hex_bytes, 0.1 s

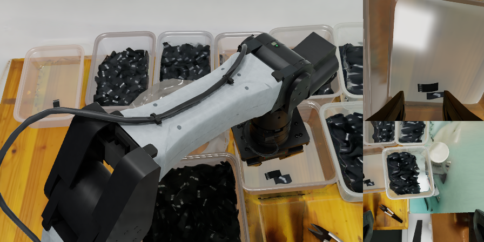R 318 404 262, 0 89 46, 100 1 -2, 98. L 89 652 331, 5 100 4, 98 -6 21, 39. Camera 703, -7 85 53, 100 8 0

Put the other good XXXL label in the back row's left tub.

8008008008008008000007F48128278087FB8039AB
